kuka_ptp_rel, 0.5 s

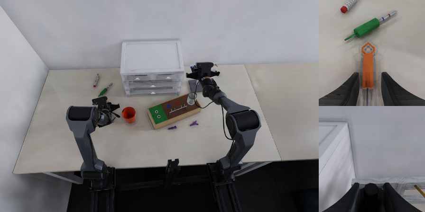R joints 3 101 -61 21 -18 -16, 514 -225 229, 95 6 -31, 6 -100 -2, 27. L joints -8 115 -35 -21 -39 7, 416 319 32, 79 18 -59, 22 -97 0, 25. Camera -159 30 990, 50 -3 -87, -5 -100 1

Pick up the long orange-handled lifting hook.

L: PTP_REL {A1 0.45, A2 2.65, A3 -1.68, A4 0.95, A5 -0.87, A6 -0.67}
L: GRIP(24.1)
